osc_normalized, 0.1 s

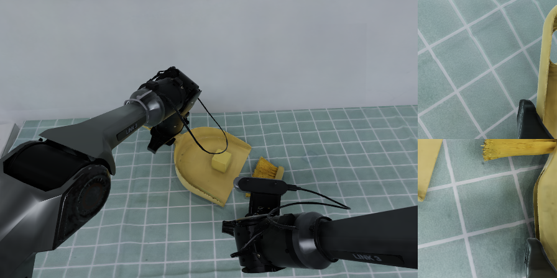R 288 -55 18, 48 -17 -86, -19 -98 9, 23. L 509 155 63, 38 24 -89, 85 -48 23, 27. Camera 17 34 582, 67 3 -74, 0 -100 -4

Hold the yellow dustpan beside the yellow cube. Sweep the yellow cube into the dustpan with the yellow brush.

[0.002, 0.002, -0.004, 0.001, -0.005, 0.001, 1.00, 0.001, 0.004, -0.018, -0.011, 0.005, 0.002, 1.00]
